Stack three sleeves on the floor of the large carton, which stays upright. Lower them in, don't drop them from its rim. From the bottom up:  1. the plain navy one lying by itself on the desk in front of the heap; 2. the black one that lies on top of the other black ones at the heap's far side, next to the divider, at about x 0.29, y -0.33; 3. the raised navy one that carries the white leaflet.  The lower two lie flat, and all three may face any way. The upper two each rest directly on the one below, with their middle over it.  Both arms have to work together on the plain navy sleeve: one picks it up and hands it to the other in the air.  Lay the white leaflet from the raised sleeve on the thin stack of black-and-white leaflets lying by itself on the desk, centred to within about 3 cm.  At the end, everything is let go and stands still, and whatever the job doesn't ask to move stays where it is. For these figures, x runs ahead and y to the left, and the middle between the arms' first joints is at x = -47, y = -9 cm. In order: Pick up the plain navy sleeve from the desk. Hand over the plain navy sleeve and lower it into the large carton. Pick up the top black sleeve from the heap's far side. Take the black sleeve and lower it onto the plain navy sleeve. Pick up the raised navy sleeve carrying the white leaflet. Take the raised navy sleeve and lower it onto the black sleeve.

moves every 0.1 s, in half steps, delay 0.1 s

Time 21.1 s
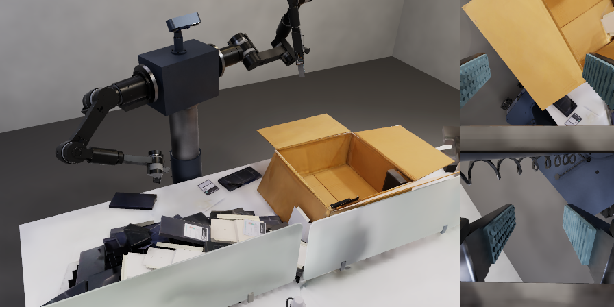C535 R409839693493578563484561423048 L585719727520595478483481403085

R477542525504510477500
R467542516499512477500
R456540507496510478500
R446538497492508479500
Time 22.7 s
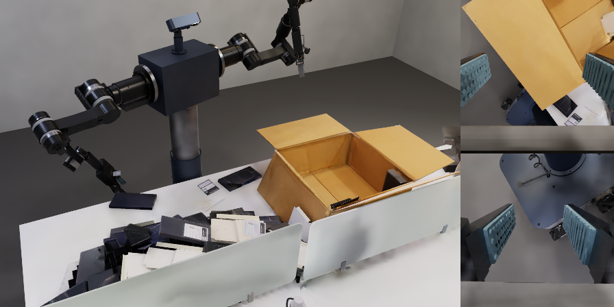C535 R362852682534587534519530406048 L585719727520595478483481403085

R474488487491494498500
R483494492496496499500
R493498499
hold
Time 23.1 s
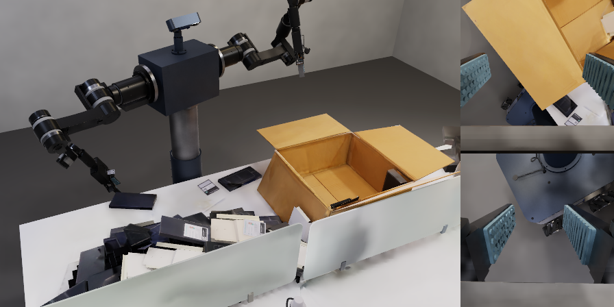C535 R358850680534588531523524406048 L585719727520595478483481403085

hold
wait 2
R498504493497498497500
R490512478490492491500
R484522461481482483500
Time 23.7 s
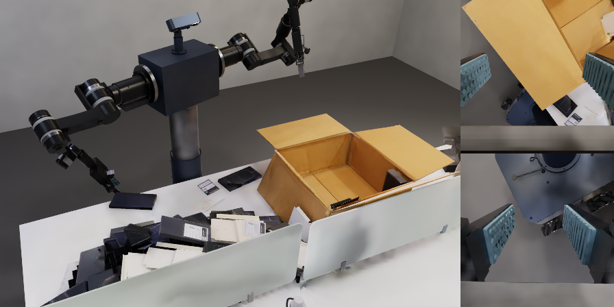C535 R357851678536589530525522406048 L585719727520595478483481403085

R479524449472474475500
R474518445466468469500
R475508450464464465500
R478494462467464462500
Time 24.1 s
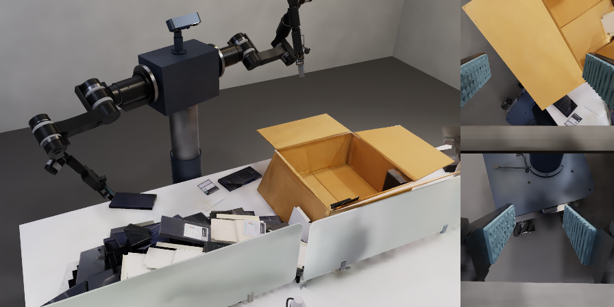C535 R352855667548586519547493412048 L585719727520595478483481403085

R476480473467462462500
R477468487470464462500
R477460498477468466500
R478460504480472471500
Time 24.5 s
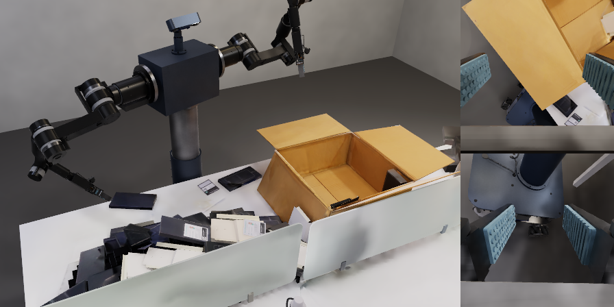C535 R347850661566573516562459433048 L585719727520595478483481403085

R485466508486480477500
R491478508494490486500
R497492503
hold
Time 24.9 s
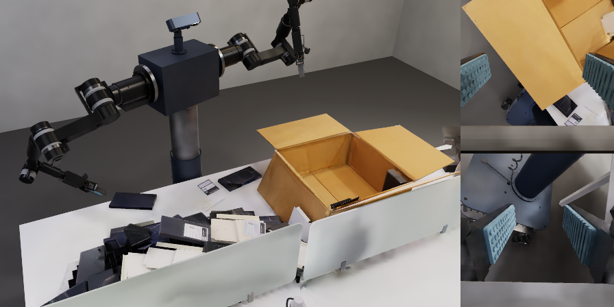C535 R344844663574565519563445445048 L585719727520595478483481403085

hold
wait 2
R504498496496498496500
R512496481484494485500
R521490465470490473500
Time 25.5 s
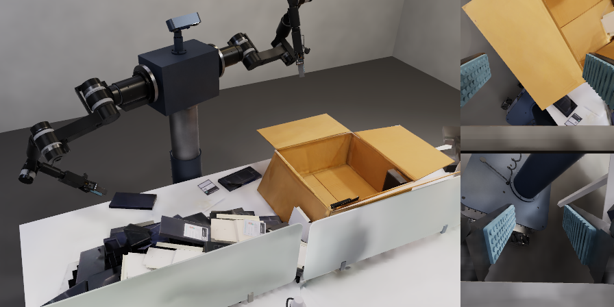C535 R345844662575563518562441448048 L585719727520595478483481403085

R530478457460488464500
R534468456452486457500
R533458463451488456500
R528454472454492461500
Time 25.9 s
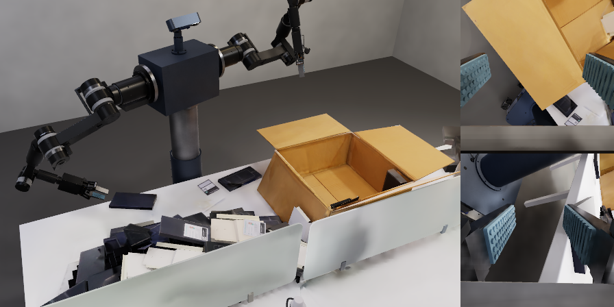C535 R351838652589544508545414478048 L585719727520595478483481403085

R522460482463494469500
R512476492479496481500
R505490497491498492500
hold
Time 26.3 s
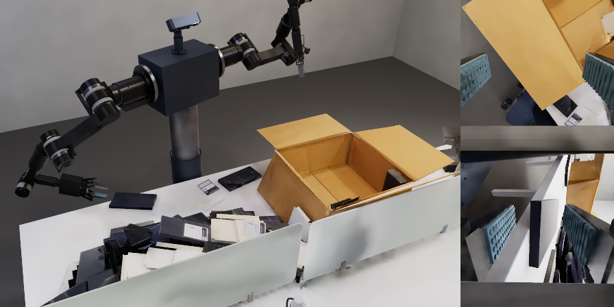C535 R354831649596528504528404500048 L585719727520595478483481403085

hold
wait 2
R511504499
R523508502
R528508501
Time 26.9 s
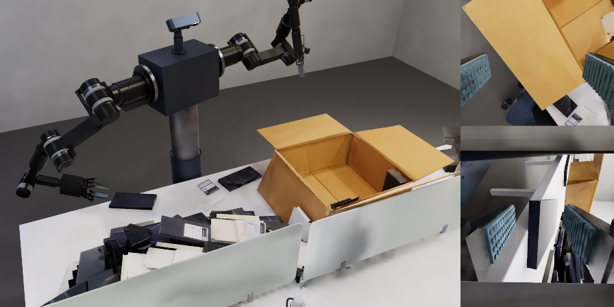C535 R356831649596528504528404501048 L585719727520595478483481403085

R527508500
R523506499
R523506502500502500500
R526508501
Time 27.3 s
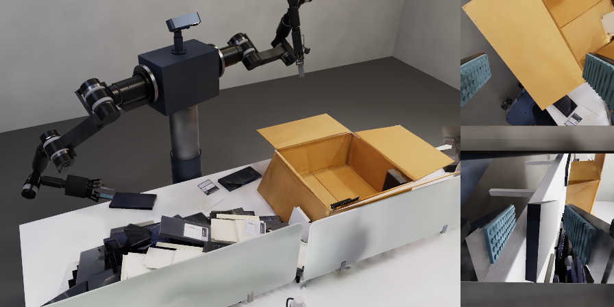C535 R361833649596528504528404501048 L585719727520595478483481403085

R527508500
R525508499
R524508500
R513502501500500500495
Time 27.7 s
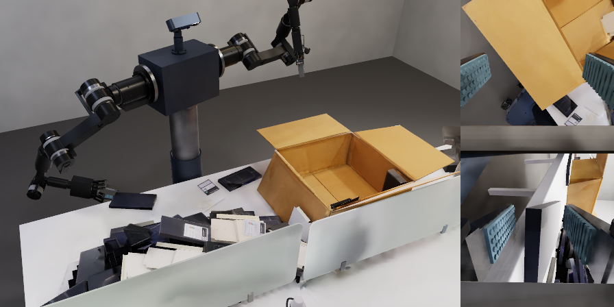C535 R367835649596528503528404501048 L585719727520595478483481403085

R503496500500500500495
R500496500500500500495
R500496500500500500494
R500494500500500500494
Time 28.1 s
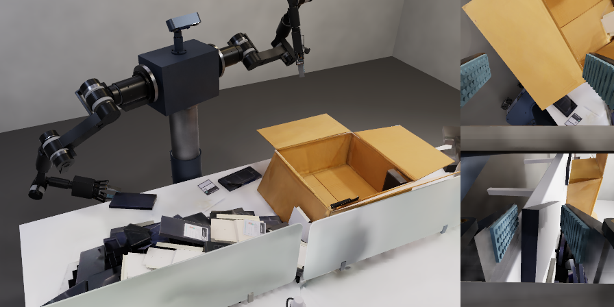C535 R368834649596527503527404501042 L585719727520595478483481403085

R500494500500500500494
R500486500501500496494
R500476500501500493495
R500472500500500492494
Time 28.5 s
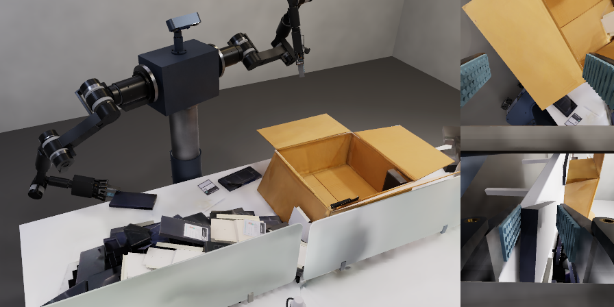C535 R368832649597526503526403501032 L585719727520595478483481403085

R500472500501500490494
R497472500501500490495
R499470501501500490494
R501478501500500492494
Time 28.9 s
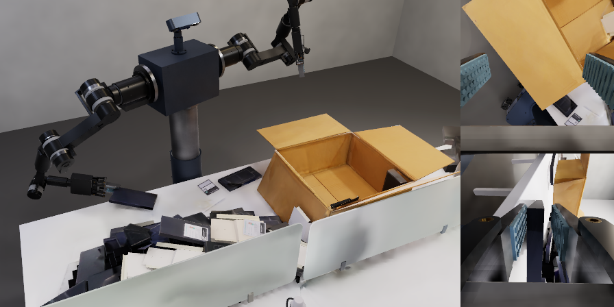C535 R368825649598518503518402501024 L585719727520595478483481403085

R500490500500500497495
R500498500500500500494
R500500500500500500494
R500500500500500500495
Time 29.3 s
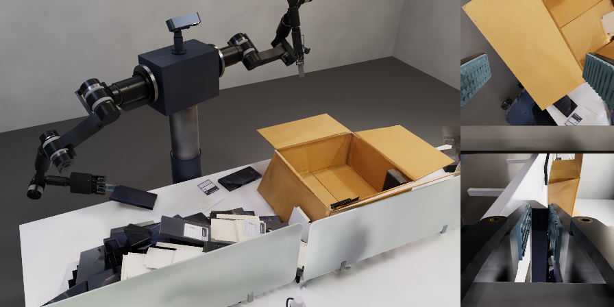C535 R368823649599516503516401500016 L585719727520595478483481403085

R500500500500500500494
R500500500500500500495
R500488500500500494494
R500476500501500490490
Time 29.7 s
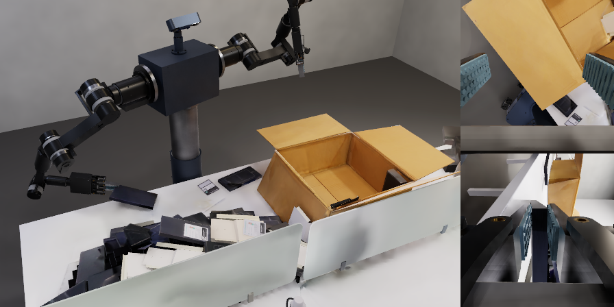C535 R368823649599515503515401501014 L585719727520595478483481403085

R501472501501500490490
R500470500499500489500
R500482500500500492500
R500494500
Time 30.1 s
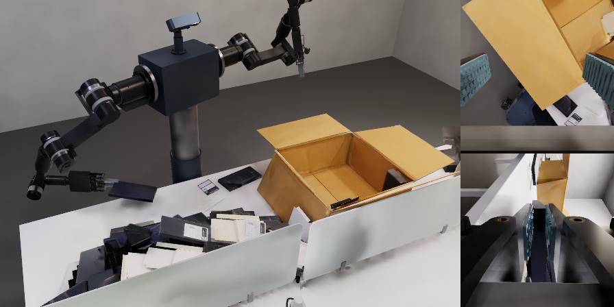C535 R368817649600508503508400500011 L585719727520595478483481403085

R500500500500500500507
hold
hold
L499502489497500503500
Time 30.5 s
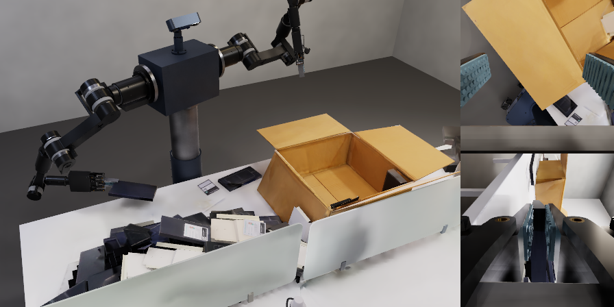C535 R368817649600507503507400500011 L585719727520595478483481403085

L496504462491500510500
L496508427483500519500
L494512398476498527500
L495510380471494536500
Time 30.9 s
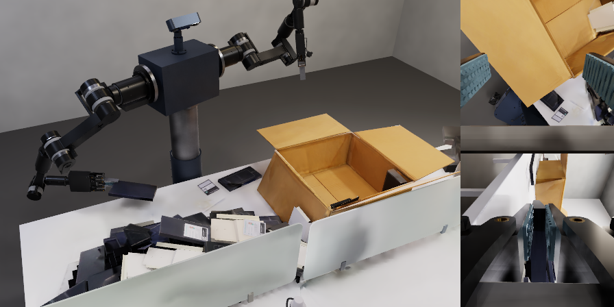C535 R368817649600507503507400500011 L584721716510594469486470406085

L500506365467488543500
L508502362466482544500
L520500370467478543500
L533498385471474541500
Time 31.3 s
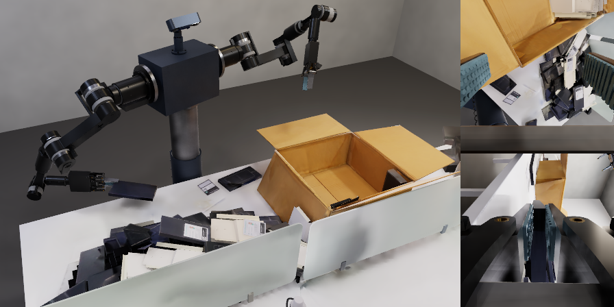C535 R368817649600507503507400500011 L585721687487583446508446416085

L539500406476476535500
L537502431483480528500
L525502460491486516500
L509502487497496506500
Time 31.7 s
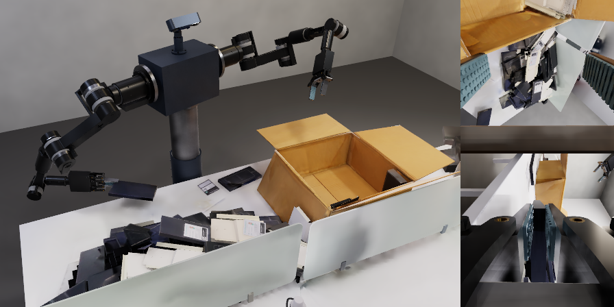C535 R368817649600507503507400500011 L593721670479569431535439429085

hold
hold
hold
hold
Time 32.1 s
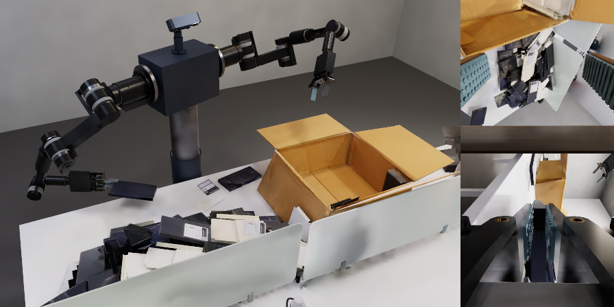C535 R368817649600507503507400500011 L594721669479569430537439429085

R524502503503504497500
R588508506508512491500
R669508512517522483500
R734490514526528475500
R780452511534528468500
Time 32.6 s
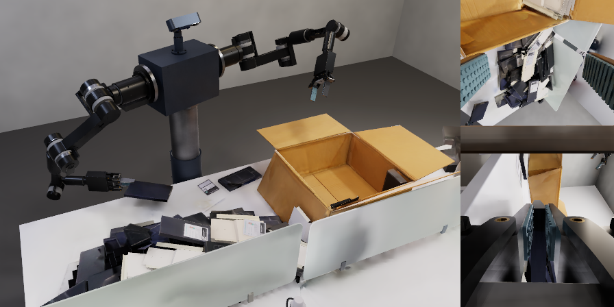C535 R393818651600499492498400491011 L594721669479569430537439429085

R794406508539524465500
R771368506539514465500
R731348508539506465500
R670356505531502471500
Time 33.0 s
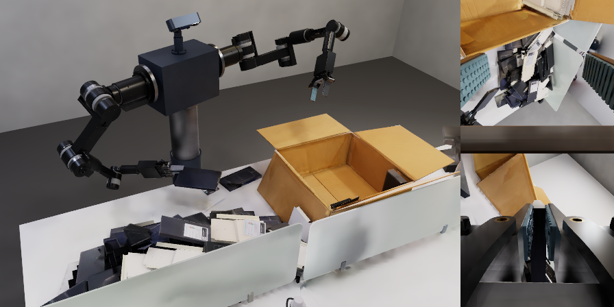C535 R451797654595480475472410466011 L594721669479569430537439429085

R595408505517500483500
R534460501507500493500
R506494500
hold
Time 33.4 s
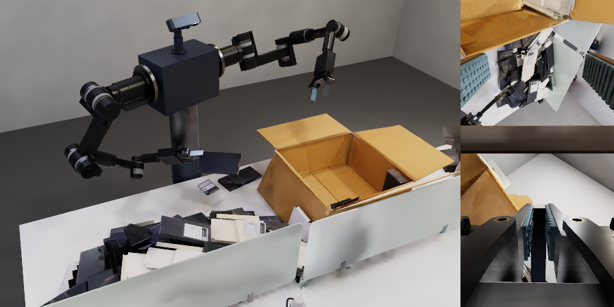C535 R469781655592473472462419456011 L594721669479569430537439429085

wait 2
R504498501
R520496502503496497500
R541496502504490496500
R562490502505484494500
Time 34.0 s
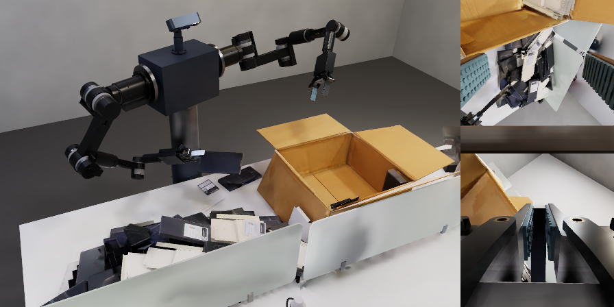C535 R472780655592472474463420453011 L594721669479569430537439429085

R581486505508478494500
R594480509508476494500
R605474511508472494500
R617468511508468494500
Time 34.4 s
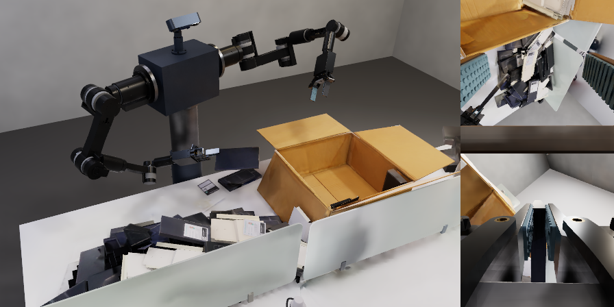C535 R490777656594470488468425442011 L594721669479569430537439429085

R623460513508466497500
R624452517507466501500
R624446520506464505500
R619442520503464508500
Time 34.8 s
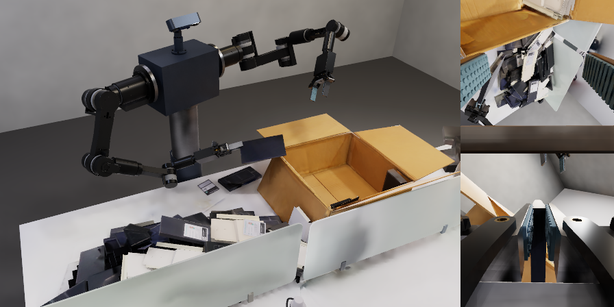C535 R516770660595470510485430430011 L594721669479569430537439429085

R616438523501468511500
R610434524501470517500
R602434521500472521500
R592434518496478523500
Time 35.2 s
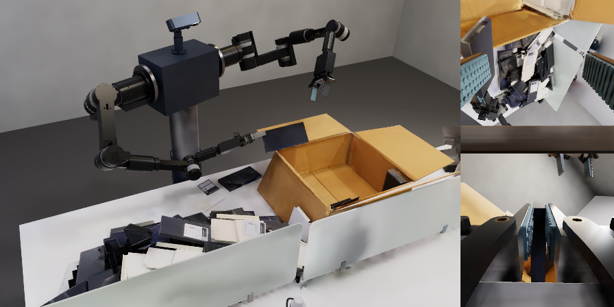C535 R540758665593481532511433427011 L594721669479569430537439429085

R579438514494484524500
R570436509491490525500
R560440502490496526500
R551440497490500526500
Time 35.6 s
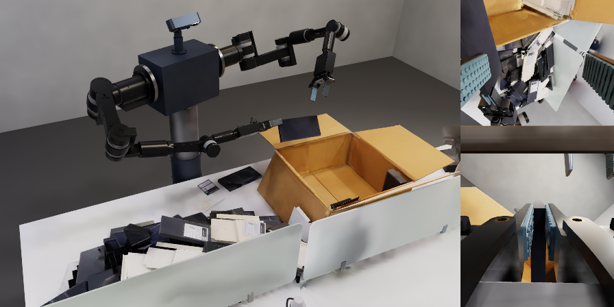C535 R556745667591500542532435431011 L594721669479569430537439429085

R542442489490506523500
R533442484491510522500
R526444480491514519500
R520444478489516515500
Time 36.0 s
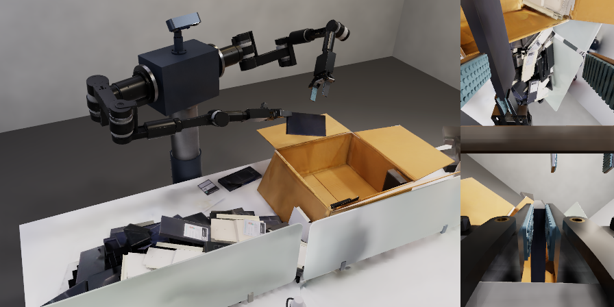C535 R565734664591519536540439431011 L594721669479569430537439429085

R513448477491518510500
R509450475493518507500
R506456478495514506500
R502466483496512504500
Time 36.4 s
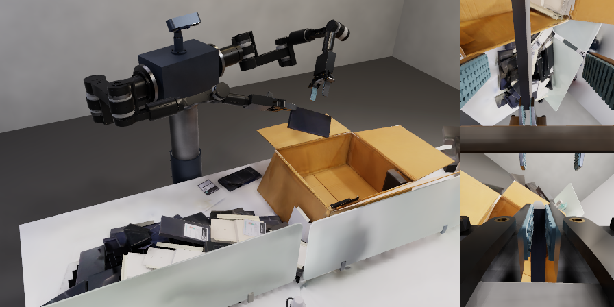C535 R567724659593528523536439429011 L594721669479569430537439429085

R502476486497510503500
R501484493497506500500
R500492497
hold
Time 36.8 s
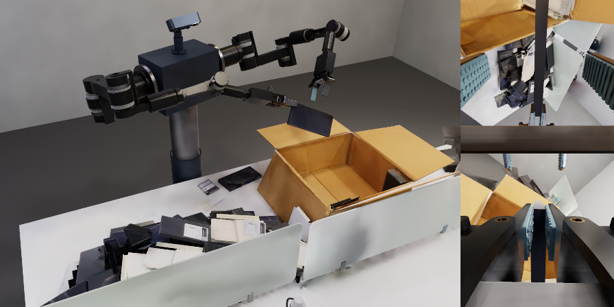C535 R568719656594530516532439428011 L594721669479569430537439429085

hold
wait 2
L496522472500500497500
L483564420500504494500
L474576412498506496500
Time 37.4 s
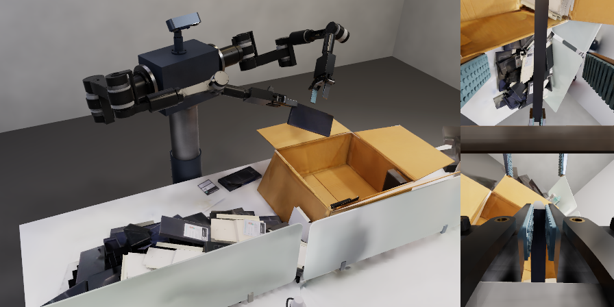C535 R568719656594530516532438428011 L593725664480568430536439430085

L485538457
L495510493
hold
hold
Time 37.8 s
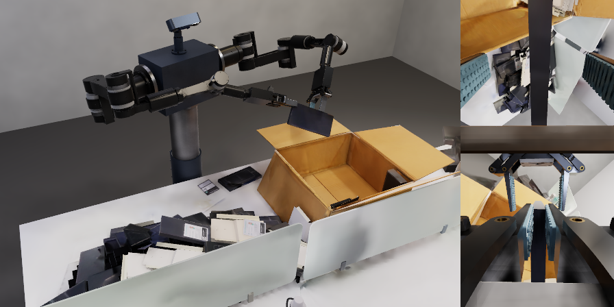C535 R568719656594530516532438428011 L590733655479568430533438429085

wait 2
L500500500500500500460
L500500500500500500460
L500500500500500500460
L500500500500500500460
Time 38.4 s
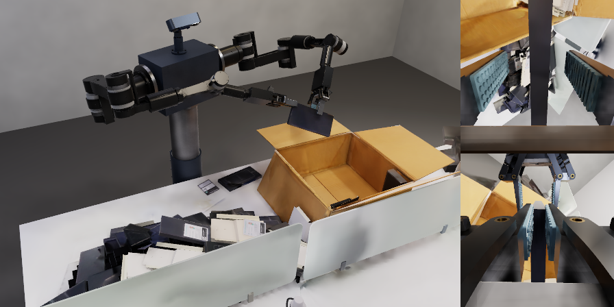C535 R568719656594530516532438428011 L590733656479568430533438429046

L500500500500500500472
L500500500500500500486
hold
L500498500
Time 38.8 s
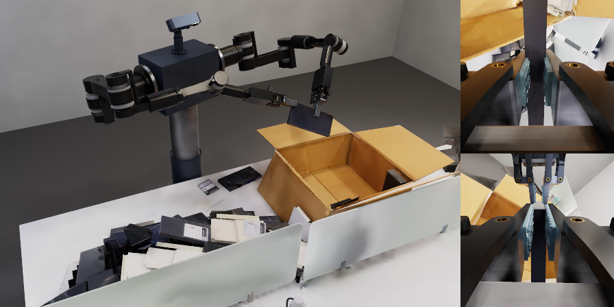C535 R568719657594530516532438428011 L590732655479568430533438429011

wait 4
R500500500500500500533
R500500500500500500533
R500500500500500500525
R500500500500500500507
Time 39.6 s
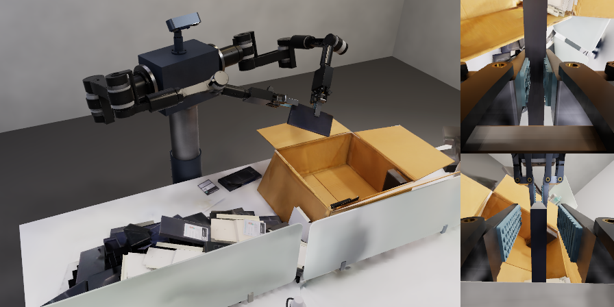C535 R568719657594530516532439428039 L590732655479568430533438429011

hold
hold
L518516492501496499500
L562560470505488494500
L615616447511480488500
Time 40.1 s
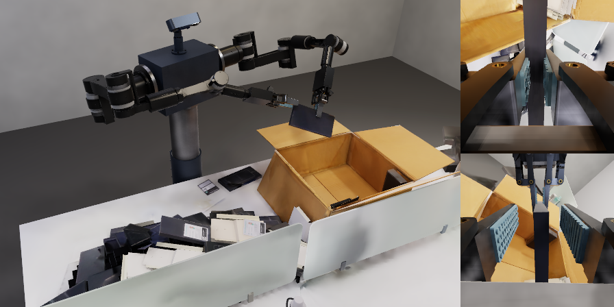C535 R568719657594530516532439428042 L594735654482569430534438430011

L648672437515474484500
L657714442517474478500
L641734460520478472500
L613740475520484472500
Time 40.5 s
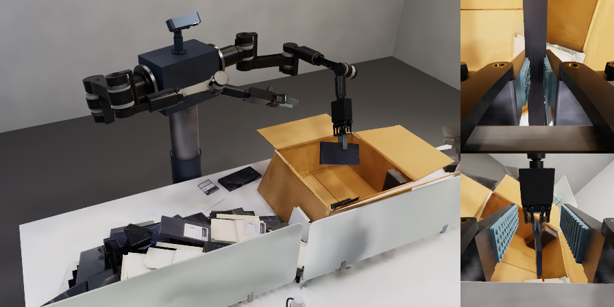C535 R568719657594530516532439428042 L626773642505577437539440430011

L577718491517490475500
L542666498513496479500
L516604503509500487500
L503542500
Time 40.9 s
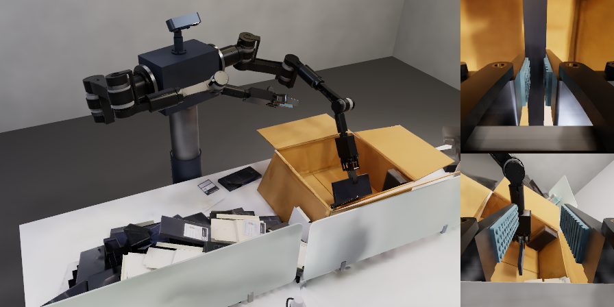C535 R568719657594530516532439428042 L641813641522581446534442426011

L500508500
hold
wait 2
L500512500
L500524500
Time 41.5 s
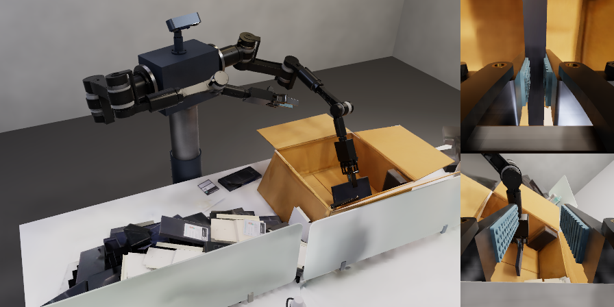C535 R568719657594530516532439428042 L641816640524581447533442426011

L499522499
L499508499500500500540
L500500500500500500540
L500500500500500500531
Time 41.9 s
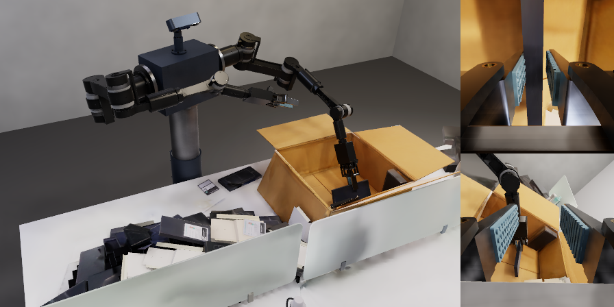C535 R568719657594530516532439428042 L641819640524581447533442426028

L500500500500500500511
L498508509501500501500
L492516517506500503500
L490518520506500503500
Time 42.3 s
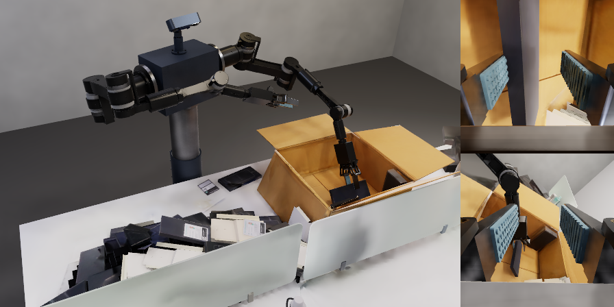C535 R568719657594530516532439428042 L641820641523582448533443425048

L491516519506500503500
L491518522
L492516517504500501500
L494516519506500503500
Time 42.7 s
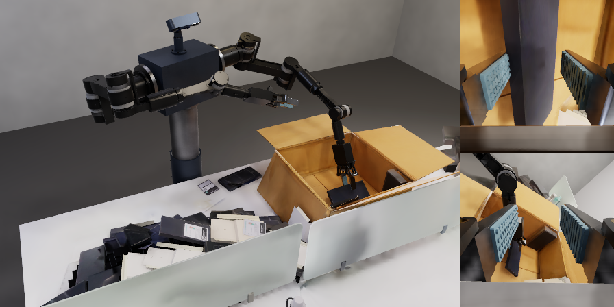C535 R568719657594530516532439428042 L639824645522584451534446423048

L492514517
L492514515503500503500
L494514516504500501500
L494512513504500501500
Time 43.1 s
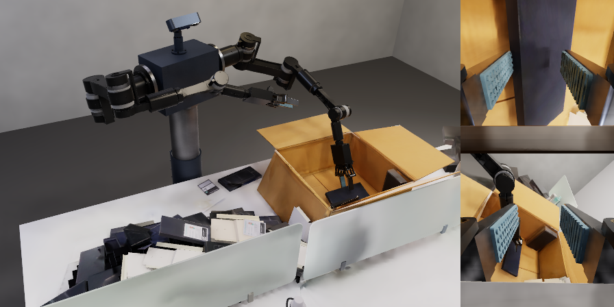C535 R568719657594530516532439428042 L637827649521586454535449421048

L493510510
L493508510503500503500
L496510510
L496508507
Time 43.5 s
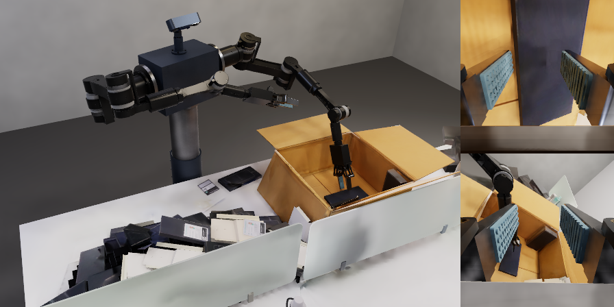C535 R568719657594530516532439428042 L636829651520588456536452420048

L497492506
L499476504
L499472504
L500476503
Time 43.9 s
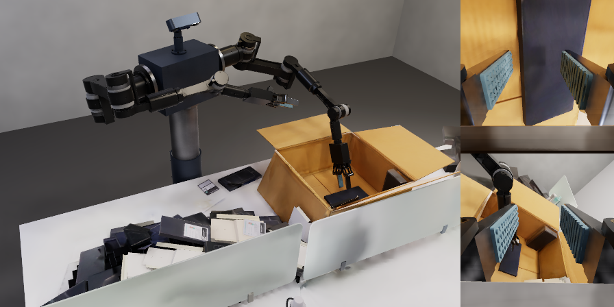C535 R568719657594530516532439428042 L635827653519588456536452420048

L500488500
hold
hold
hold
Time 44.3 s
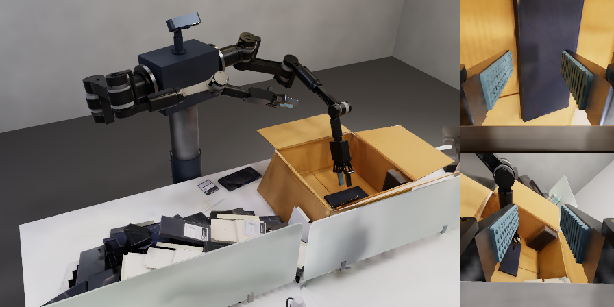C535 R568719657594530516532439428042 L635825653519588456536452420048

L499496501501500501500
L495488506502498507500
L488476511501496514500
L480460514500496521500
L470442513497496527500
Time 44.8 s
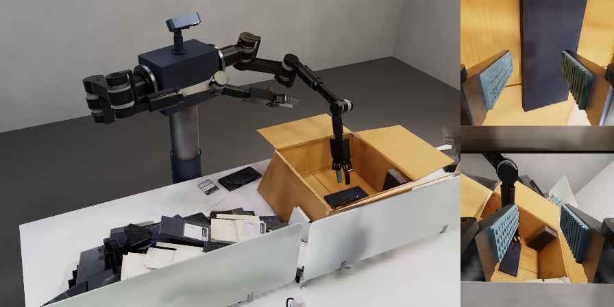C535 R568719657594530516532439428042 L633821654513590457541456420048

L459424509493496532500
L448402507491500537500
L437380505487504539500
L426352501481508542500
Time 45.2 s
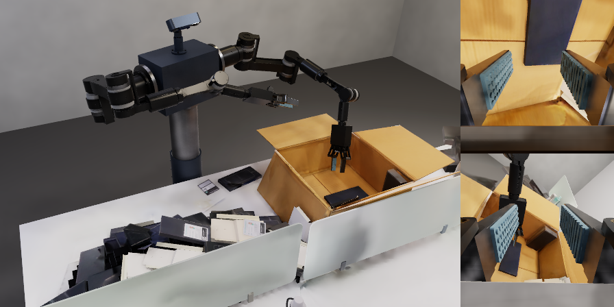C535 R568719657594530516532439428042 L623803657490588453551464422048

L422328503475514542500
L420308506470518540500
L419290519465522539500
L421282531461526535500
